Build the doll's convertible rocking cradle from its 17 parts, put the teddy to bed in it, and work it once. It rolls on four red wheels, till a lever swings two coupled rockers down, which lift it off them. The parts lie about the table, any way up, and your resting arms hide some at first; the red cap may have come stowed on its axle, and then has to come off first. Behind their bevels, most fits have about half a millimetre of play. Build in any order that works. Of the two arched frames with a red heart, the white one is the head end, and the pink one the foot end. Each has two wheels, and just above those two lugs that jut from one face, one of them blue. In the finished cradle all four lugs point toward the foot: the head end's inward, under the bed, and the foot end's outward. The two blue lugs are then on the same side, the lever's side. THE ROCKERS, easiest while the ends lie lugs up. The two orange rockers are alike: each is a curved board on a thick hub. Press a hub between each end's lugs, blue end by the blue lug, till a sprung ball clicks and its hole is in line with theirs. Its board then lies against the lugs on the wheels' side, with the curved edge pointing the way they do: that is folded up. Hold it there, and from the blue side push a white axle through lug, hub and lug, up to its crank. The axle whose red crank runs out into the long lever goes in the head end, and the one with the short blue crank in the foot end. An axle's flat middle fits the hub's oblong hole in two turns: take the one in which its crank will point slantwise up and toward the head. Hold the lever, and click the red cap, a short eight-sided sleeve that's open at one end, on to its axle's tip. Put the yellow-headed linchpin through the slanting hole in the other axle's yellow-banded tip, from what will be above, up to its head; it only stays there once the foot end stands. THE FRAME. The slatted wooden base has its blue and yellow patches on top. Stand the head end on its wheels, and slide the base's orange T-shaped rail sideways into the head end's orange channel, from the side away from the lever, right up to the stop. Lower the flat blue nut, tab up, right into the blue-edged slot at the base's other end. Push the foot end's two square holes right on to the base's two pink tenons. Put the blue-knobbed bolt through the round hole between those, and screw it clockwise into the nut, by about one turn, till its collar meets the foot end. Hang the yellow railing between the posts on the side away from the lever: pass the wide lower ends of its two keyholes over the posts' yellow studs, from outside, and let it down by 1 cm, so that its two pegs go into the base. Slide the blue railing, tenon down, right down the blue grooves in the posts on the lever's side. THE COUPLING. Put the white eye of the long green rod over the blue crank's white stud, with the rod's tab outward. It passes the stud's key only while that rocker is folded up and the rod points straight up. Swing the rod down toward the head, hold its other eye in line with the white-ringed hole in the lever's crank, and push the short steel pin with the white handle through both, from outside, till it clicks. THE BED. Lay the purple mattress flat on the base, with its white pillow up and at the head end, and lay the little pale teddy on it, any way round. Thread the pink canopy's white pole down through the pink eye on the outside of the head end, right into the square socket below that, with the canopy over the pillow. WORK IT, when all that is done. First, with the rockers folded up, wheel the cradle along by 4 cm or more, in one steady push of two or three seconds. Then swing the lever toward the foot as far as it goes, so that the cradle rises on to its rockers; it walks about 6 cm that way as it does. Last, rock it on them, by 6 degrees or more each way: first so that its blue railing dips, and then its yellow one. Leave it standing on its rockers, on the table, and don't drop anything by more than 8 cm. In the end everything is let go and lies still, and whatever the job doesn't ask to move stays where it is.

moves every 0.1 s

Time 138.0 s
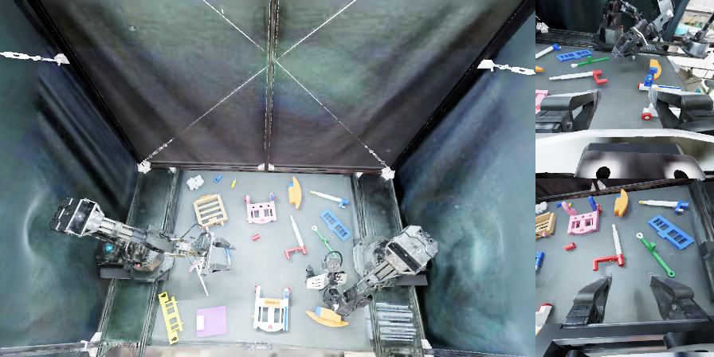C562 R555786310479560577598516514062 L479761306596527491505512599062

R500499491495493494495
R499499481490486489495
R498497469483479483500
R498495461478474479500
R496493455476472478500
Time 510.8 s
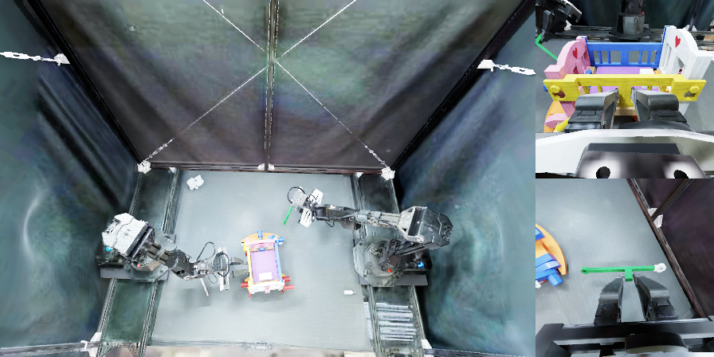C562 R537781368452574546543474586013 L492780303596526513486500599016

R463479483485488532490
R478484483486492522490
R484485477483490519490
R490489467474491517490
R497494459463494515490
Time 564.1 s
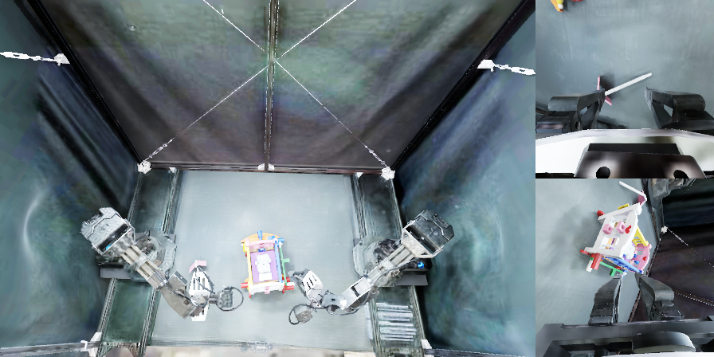C562 R527762292435563541457424548022 L450774284504592538506462592051

L466513512519552504500
L471512514520552504500
L475511515521552503500
L480510515522551503500
L483509514522551503500
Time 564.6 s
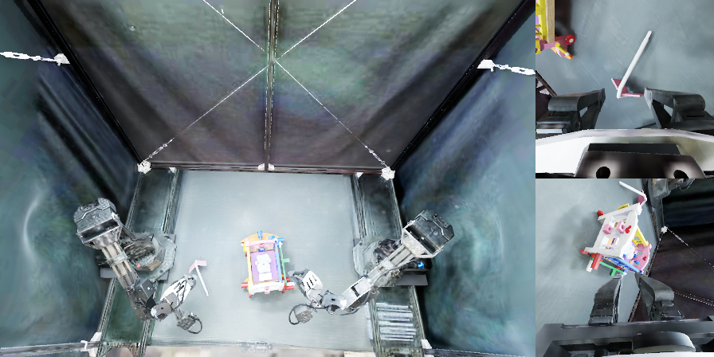C562 R527762292435563541457424548022 L438779289535580548569443545051

L488507512520544502500
L491506511518538502500
L495505508513527501500
L498504506509518500500
L500502504506509499500
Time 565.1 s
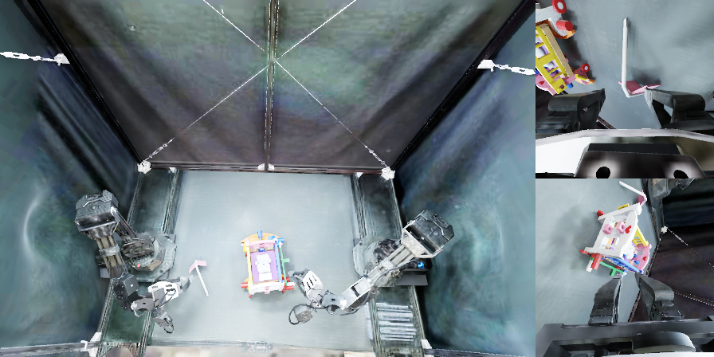C562 R527762292435563541457424548022 L434781291554573542581441499051

L500501503504504500500
L501501503503502500500
L500501503
L500501503
L501501504
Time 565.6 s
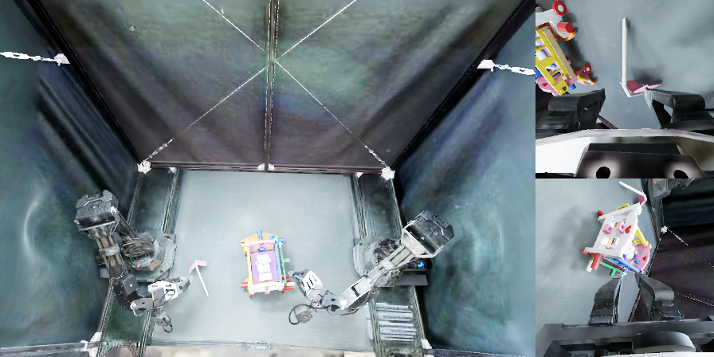C562 R527762292435563541457424548022 L434781292555572542581441496051

L501501503
hold
hold
hold
hold
hold
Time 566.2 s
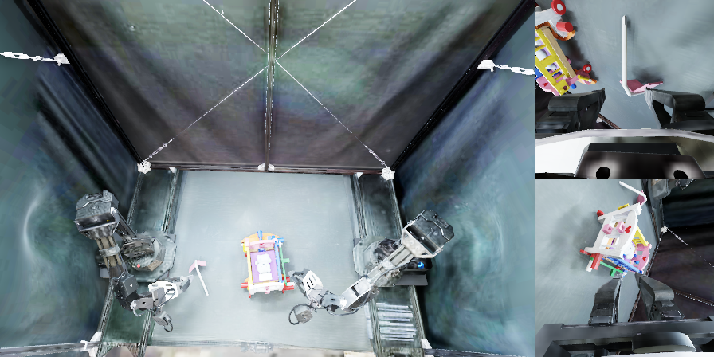C562 R527762292435563541457424548022 L434781292555572543581441495051

L504505503500500500476
L508510506500500500476
L510513508499499500486
L511514509
L511514508
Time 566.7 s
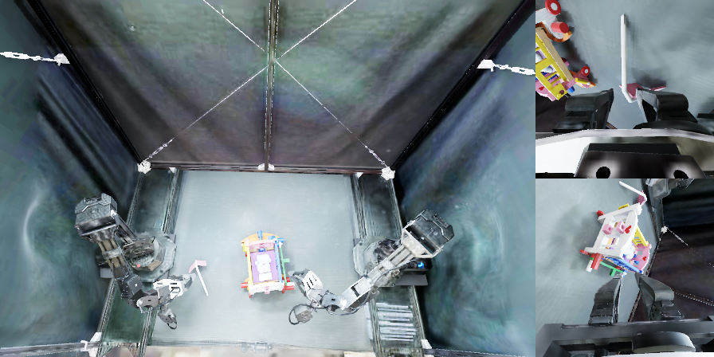C562 R527762292435563541457424548022 L438785295555572543581441494028

L510512508
L508510507
L505506504
L504505503
L504505504
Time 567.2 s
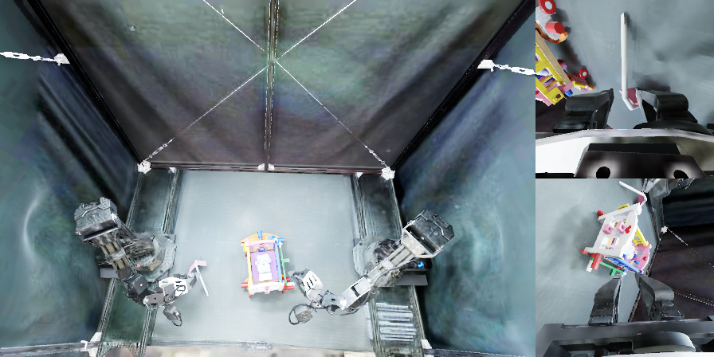C562 R527762292435563541457424548022 L440789296555572542581441494028

L504506505
L505507506
L504506505
L503504503
L501502502
